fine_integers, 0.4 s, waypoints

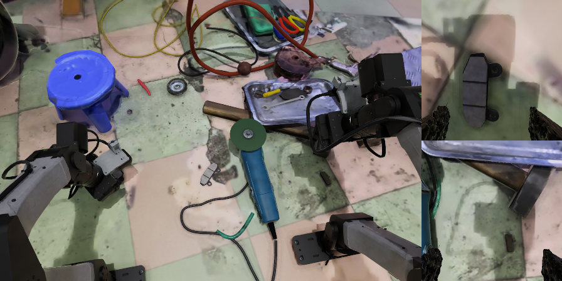R 227 -304 208, 36 1 -93, 0 -100 -1, 79. L 264 270 46, 18 -11 -98, -81 -57 -9, 65. Camera -39 31 772, 46 -8 -88, -17 -98 -1
22703,-30409,20764,-30796,15,-5719,7930,26382,27014,4560,27574,-14474,3364,6487

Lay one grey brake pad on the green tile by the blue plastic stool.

22703,-30410,20764,-30796,15,-5719,7966,28232,27365,2766,27205,-14733,2312,6432
